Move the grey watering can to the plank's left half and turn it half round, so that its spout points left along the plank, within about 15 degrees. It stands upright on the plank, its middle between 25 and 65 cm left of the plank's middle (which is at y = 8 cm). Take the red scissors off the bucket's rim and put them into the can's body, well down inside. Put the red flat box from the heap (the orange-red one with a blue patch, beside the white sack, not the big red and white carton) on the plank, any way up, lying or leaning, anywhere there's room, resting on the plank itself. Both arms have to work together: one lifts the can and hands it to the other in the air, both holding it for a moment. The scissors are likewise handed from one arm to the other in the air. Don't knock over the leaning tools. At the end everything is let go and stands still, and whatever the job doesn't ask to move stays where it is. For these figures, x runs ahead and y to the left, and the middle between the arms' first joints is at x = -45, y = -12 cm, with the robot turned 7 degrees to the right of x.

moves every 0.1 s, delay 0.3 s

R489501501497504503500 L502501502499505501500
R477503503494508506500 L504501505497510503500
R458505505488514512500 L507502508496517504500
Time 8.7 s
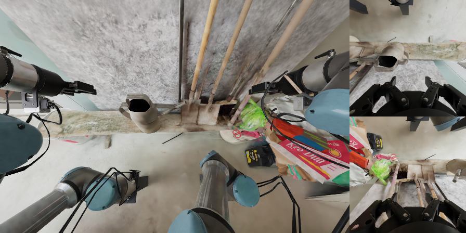C562 R593591326499587549400499499087 L405588323500587549400501497088

R443506507484519516500 L509503512494522506500
R426507509479525521495 L512505515492530508495
R413508511475530524495 L515505518491535509495
R403509512472533527493 L517506520490540510493
R397510513470535528490 L518506521489543511490
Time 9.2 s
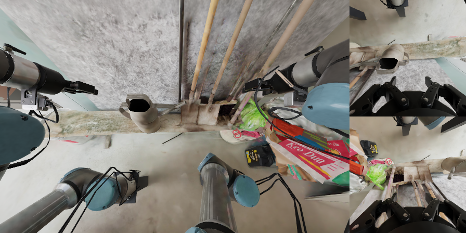C562 R582592327495591540401489512087 L407589324503589545401498512088

R394510513469535529494 L518507521489545511495
R393510513469536529495 L518507522488546511500
R392510513469536530494 L518507522488546511495
R392510513469536530500 L518507522488546511500
R391509513469536530500 L518507522488546512500
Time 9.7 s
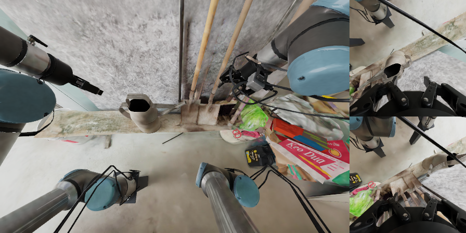C562 R553595332476596517419471550078 L412590330510594533416490553078

R391509513469536530500 L518507522488546512500
R391509513468536530495 L518507522488546512495
R391508514469536530500 L518507522488546512495
R391511514469535529494 L516506520489542510494
R390512514470533529490 L515505519490538509490
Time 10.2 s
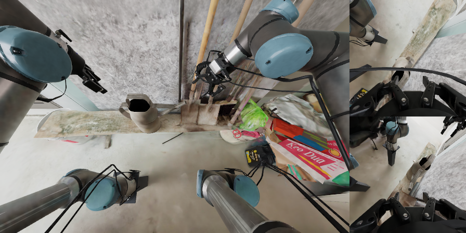C562 R520598336450587503454471584075 L417592337509598516451491587076

R390517512474529525500 L513505516492532508500
R390522510477525523500 L511504514493528507500
R396528507483518516500 L508503510495520505500
R401534504488512511500 L505502507496513503500
R418532501493506507500 L503501504498507502500
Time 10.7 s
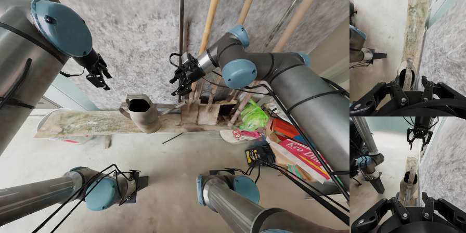C562 R491602341429570501490488599068 L421594342504600504487497599068

R433529499496503504500 L502501502499504501500
R455520499
R472513499
R485507499
R493504500
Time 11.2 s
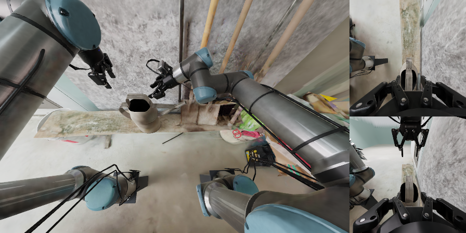C562 R462611343421562503503500600065 L423594343500600500501500600066

R497502500
R499501500
hold
hold
hold
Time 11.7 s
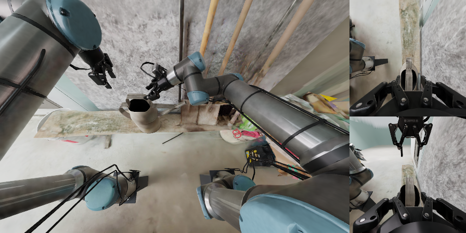C562 R459613343421561503504500600065 L423594344500600500502500600066

hold
R492507500
R484513500500499500500
R477518501
R472522501
R471522501
R472521501
R479515501
R486510501
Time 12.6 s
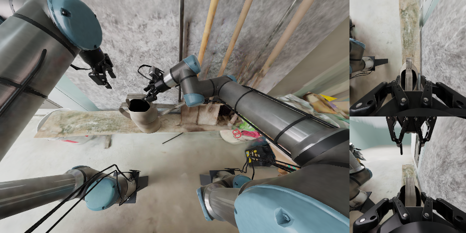C562 R453618343421561502503501600065 L423595344500600500502500600066

R492505501501499500460
R496502501501499500460
R498500500500499500460
hold
R501498500500500500460
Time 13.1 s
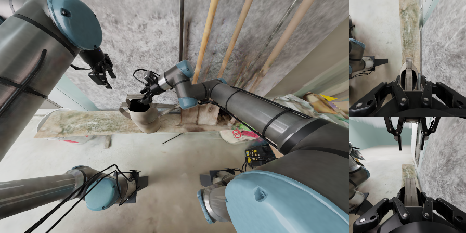C562 R448622343421561502503501600065 L423595344500600500502500600066

R501498500500500500461
R501498500500500500461
R501498500500500500461
R501498500
R501498500
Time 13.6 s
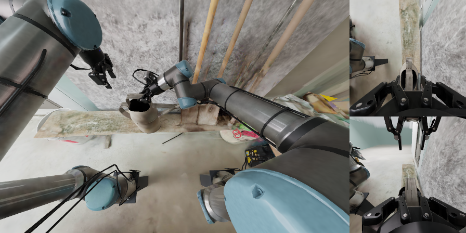C562 R448622343421561501502500600039 L423594344500600500502500600066

R501498500
R501498500
R501498500
hold
hold
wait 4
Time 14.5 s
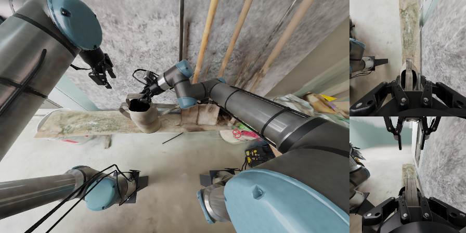C562 R448622343421562501502501600039 L423594344500600500502500600066

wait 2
R500493500
R500486500
R489474500
R479464500
R462466500
R449470500
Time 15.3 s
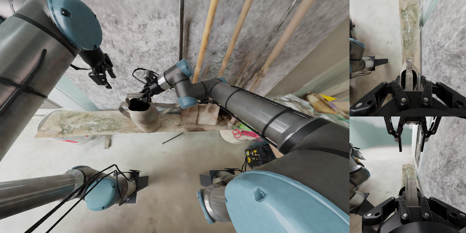C562 R448620343421561501502500600039 L423594344500600500502500600066

R448480500500499499490
R452487500
R466492500
R478497500
R488499500
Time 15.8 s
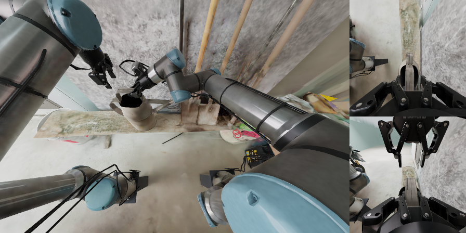C562 R436610344421561501502500600039 L423594344500600500502500600066

R494501500
R497501500
R499502500
R499502500
R499502500
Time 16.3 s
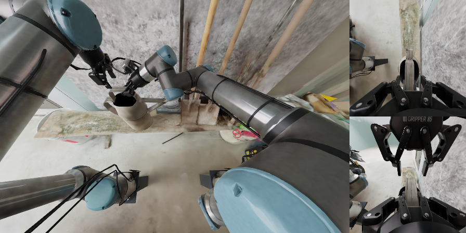C562 R430609344421562501501500600039 L423594344500600500502500600066

R499502500 L500507500
R500502500 L500514500
R500502500 L500525500
R500502500 L500533499
L500535499
L500535499
L500532500
L500529500
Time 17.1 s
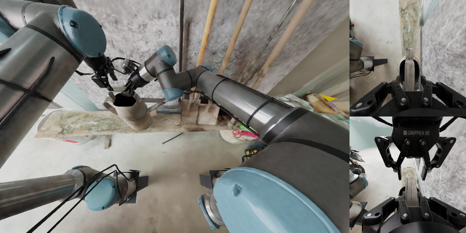C562 R430609344421562501501500600039 L423600344500600500502500600066

L500521500
L500514500
L500508500500500500460
L500504500500500500460
L500502500500500500460
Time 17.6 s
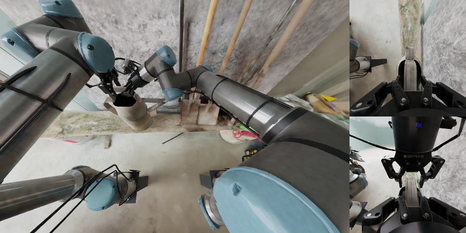C562 R430609344421562501501500600039 L423609344500600500502500600066

hold
L500499500500500500460
L500498500500500500463
L500498500500500500462
L500498500500500500462
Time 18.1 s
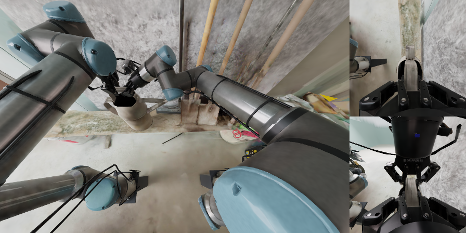C562 R430609344422562501501500600039 L423610343500600500502500600039

hold
hold
hold
hold
hold
L500499501
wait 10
R500500500500500500540
R500500500500500500540
R500500500500500500540
R500500500500500500540
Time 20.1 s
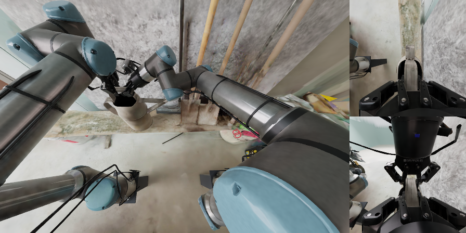C562 R430609344421562501501500600039 L423610343500600500502500600039

R500500501500500500540
R501500501500500500529
R501500501500500500514
R501501501500500500509
R501501501500500500506
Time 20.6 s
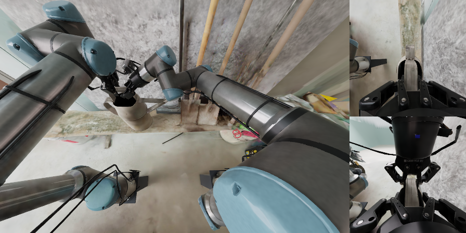C562 R430609343421562501501500600079 L423610343500600500502500600039

hold
hold
hold
hold
hold
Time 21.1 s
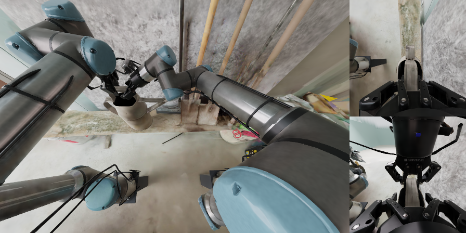C562 R430609344421562501501500600087 L423610344500600500502500600039

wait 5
R507494500
R515487500
R534474499
R551461498
R573460495502498497500 L496500499500505500490
R589463492504496494500 L492500498500510500490
R603477487508493490500 L484500497500521500490
R611490482510490487500 L476499496500530500490
R616501479512489485500 L469499494500540500490
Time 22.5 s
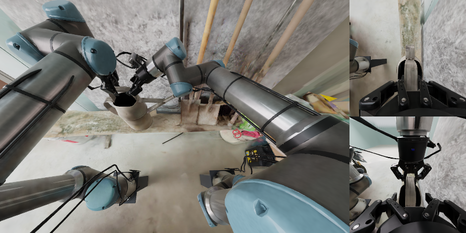C562 R444601344422563501500499600087 L423610343500600500503500600039

R618508477513488484500 L464498493501547500490
R619511476513487483500 L460497492501552500490
R619513476513487482500 L459497492501554500490
R620514476513487482500 L458497492501555500490
R620514476514487482500 L458497492501556500490
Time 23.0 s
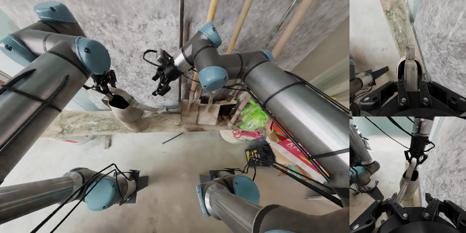C562 R475599339431572501491490599087 L416611342500600499534501594039

R620514476514487482500 L457498493500556500490
R620514476514486482500 L457498494500556500490
R619514476513486482500 L457498496500556500490
R619514476513486482500 L457498497500556500490
R619518476512486482500 L456499499500556500490
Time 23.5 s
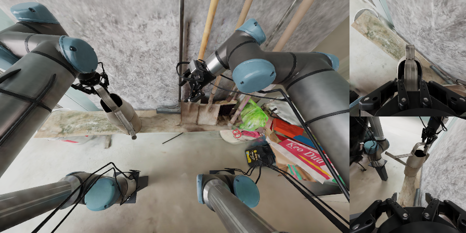C562 R515604332447585504473478594087 L402611340500600499583501555039

R618521476512486482500 L456500501500556500490
R616528477511486483500 L456500503500556500490
R615534477509485483500 L456501505500557499490
R612543478507485484500 L455501507500557500490
R609549479506484484500 L455501509500557500490
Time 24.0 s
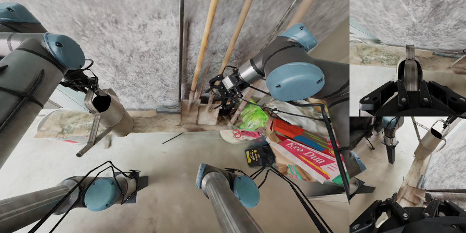C562 R551609325463592510455473585087 L389610340500600499600500500039

R605557480503484485500 L455501511501556500490
R601564480502484485500 L454501512501556500490
R597571481500483486500 L454501513501556500490
R593577482498483487500 L454501514500556500490
R590581483497483487500 L454501514500556500490
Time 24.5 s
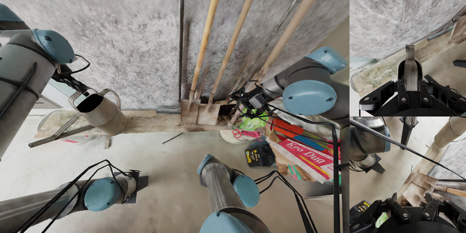C562 R580622319476596511440476576087 L377611342500600499586500449039

R587584483496484488500 L454501514500556500490
R583587485496484488500 L456502513500554500490
R580590487495485488500 L458502513500552500490
R572596492496486490500 L466512510500541500490
R564601496496488491500 L474521508500532500490
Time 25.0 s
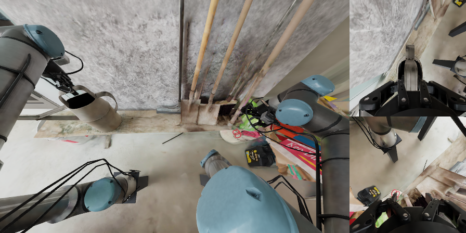C562 R611647314489599505424488563087 L362611346500600500538500408039

R549607504497491493500 L483525506500520500490
R536612510498493495500 L490526504501512500490
R523610515499496497500 L495525502500506500490
R514607518499498498500 L498522501
R507589517 L499516501
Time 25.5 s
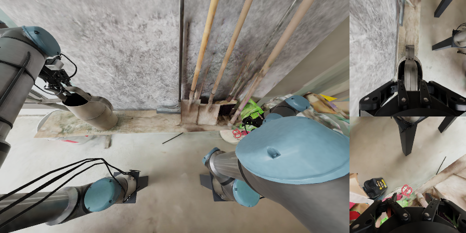C562 R631677313498600500415498553087 L353616348500600500503500400039

R503573514 L499511501
R501549510 L499506501
R500530506 L499503501
R499516503
R499508502
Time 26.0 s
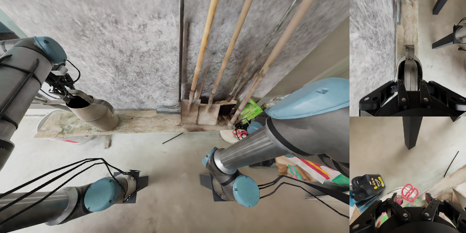C562 R635705317500600499415500552087 L353621349500600500501500400039

R499503501
hold
hold
hold
R501507500501501500500 L501500500500500500528
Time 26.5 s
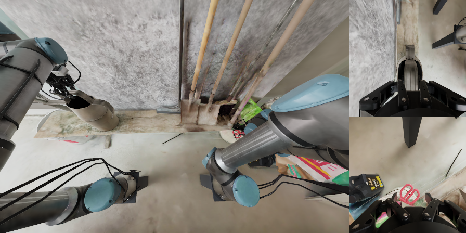C562 R634709318500600499415500552087 L353622349500600500501500400039

R502513499501503500500 L501499500500500500528
R502518498500503500500 L501500500500500500528
R502521498500503500500 L501500500500500500528
R502521498 L501491500500500500522
R501521499 L501482500500500500507
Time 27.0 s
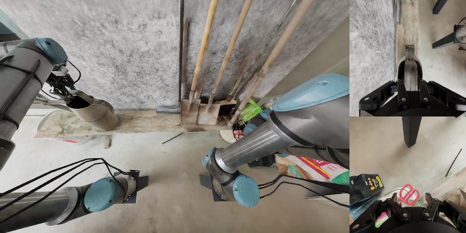C562 R635710318500600500415500553087 L353622349500600500501500400042

R501520499 L501465499
R501520500 L501450499
R501515500 L501448499
R501510500 L501449499
R500505500500501500460 L501463499
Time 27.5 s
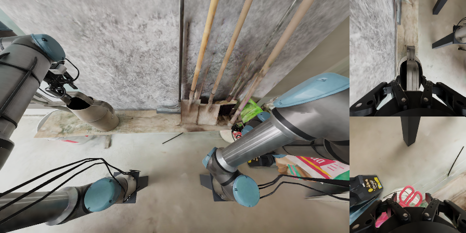C562 R635717318500600500416500554087 L353617349499600500501500400066

R500502500500501500460 L501476499
R500501500500501500460 L501487499
L501494499
R500500500500500500460
R500499500500500500460
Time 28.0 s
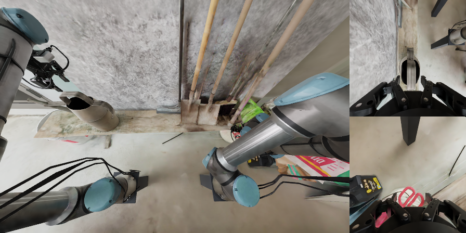C562 R635719318500600500416500555081 L353605349499600500501500400066

R500499500500500500460 L500503500
R500499500500500500460 L500503500
L500503500
L500503500
L500503500
